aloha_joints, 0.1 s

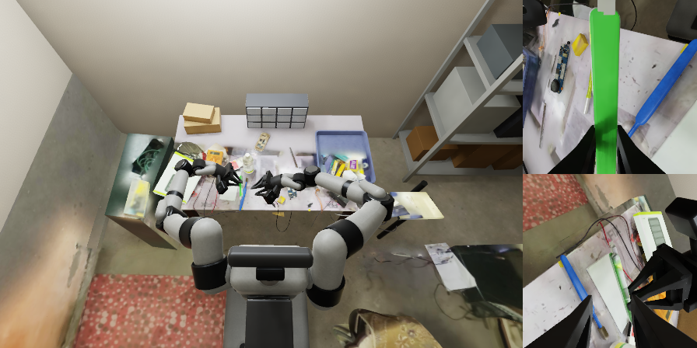R joints -57 41 -79 -92 -13 -36 -19, 361 52 138, -9 85 -52, 50 49 71, 30. L joints -28 36 -25 -65 -14 -82 -68, 420 125 88, -18 -76 -63, -33 65 -68, 16. Camera -122 11 1205, 46 1 -89, 1 -100 -1
[-0.494, 0.626, -0.444, -1.130, -0.246, -1.438, -1.181, 0.18, -0.990, 0.710, -1.387, -1.613, -0.219, -0.636, -0.339, 0.34]

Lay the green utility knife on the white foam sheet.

[-0.512, 0.591, -0.397, -1.141, -0.378, -1.457, -1.248, 0.00, -1.067, 0.665, -1.431, -1.645, -0.237, -0.525, -0.455, 0.35]
